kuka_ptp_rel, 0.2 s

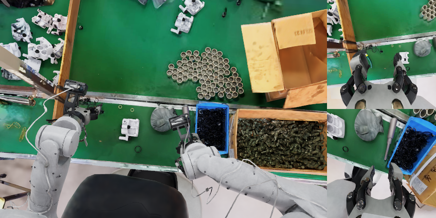R joints -31 -38 7 -131 -35 53 72, 297 -123 146, 30 13 -95, 44 -90 2, 38. L joints 96 -79 -88 -134 80 7 -80, 374 249 195, 61 -3 -79, -5 -100 0, 71. Camera 216 -45 1173, 18 3 -98, 15 -99 0

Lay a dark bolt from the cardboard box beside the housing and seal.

R: PTP_REL {A1 -0.95, A2 5.61, A3 3.32, A4 -1.83, A5 3.14, A6 -1.17, A7 -2.12}
R: GRIP(40.1)
L: GRIP(71.5)
